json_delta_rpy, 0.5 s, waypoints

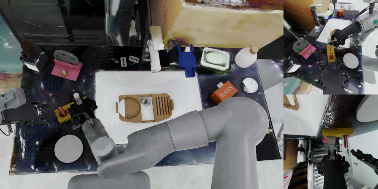R 417 95 258, 76 35 -55, -42 91 0, 17. L 382 199 262, 27 -74 -62, -94 -34 -1, 31. Camera 161 -5 1012, 34 -14 -93, -7 -99 13

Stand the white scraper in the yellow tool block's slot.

{"right": {"position": {"x": 0.0, "y": 0.0, "z": -2.0}, "rotation": {"roll": -0.2, "pitch": 0.0, "yaw": 0.1}, "grip": 0.00}, "left": {"position": {"x": 0.4, "y": 0.5, "z": -0.3}, "rotation": {"roll": 0.2, "pitch": 0.1, "yaw": 0.2}, "grip": 0.45}}
